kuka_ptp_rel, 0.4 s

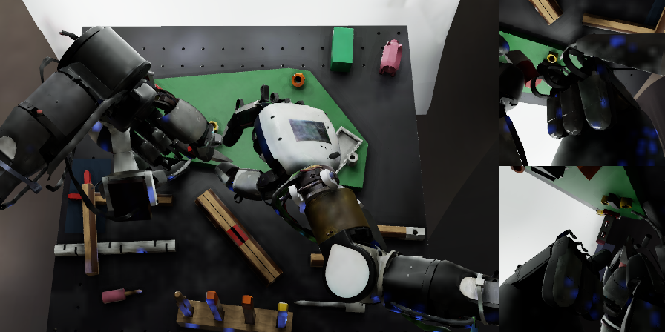R joints -31 -78 53 -119 -55 97, 475 13 102, 21 95 -21, -97 18 -16, 20, tips 41 93 65, 42 48 70, 23 74 2, 36 73 -13, 47 71 -29. L joints 3 -84 91 17 80 -33, 478 48 107, 8 -78 -62, 27 62 -74, 16, tips 35 -92 74, 32 -48 77, 25 -73 17, 41 -70 5, 56 -67 -8. Camera 153 -24 854, 38 1 -93, -4 -100 -3

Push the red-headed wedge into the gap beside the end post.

R: PTP_REL {A1 -0.21, A2 0.78, A3 -0.34, A4 -0.37, A5 0.30, A6 0.43}
R: GRIP(26.0)
L: GRIP(0.0)
